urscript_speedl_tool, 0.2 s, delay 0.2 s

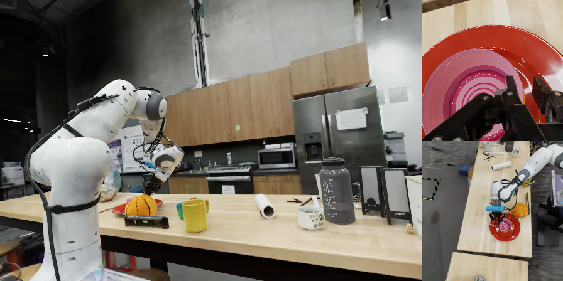R -396 222 1236, -68 70 23, 54 26 80, 24. Camera 291, 0 -4 100, 99 11 0

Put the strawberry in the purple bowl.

speedl(in_tool([0.034, -0.003, -0.048, 0.00, 0.00, 0.00]), a=5)
rq_move(185)
